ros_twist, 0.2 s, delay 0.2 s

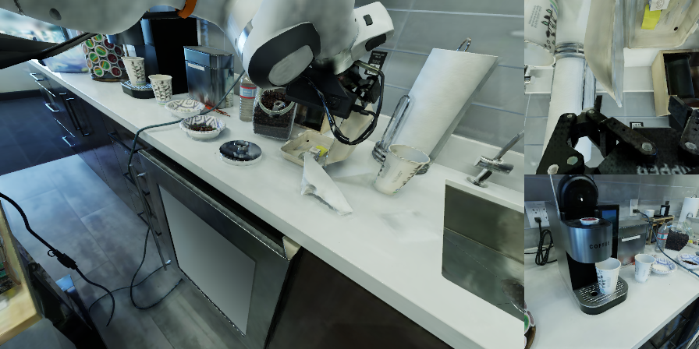R 761 -516 199, 81 -6 -59, 8 100 0, 88. Camera 207 -676 326, 66 47 -58, 63 -77 10

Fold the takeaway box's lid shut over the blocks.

twist: {linear: {x: -0.005, y: 0.041, z: -0.009}, angular: {x: 0.00, y: 0.00, z: 0.00}}
gripper: {position: 0.088}
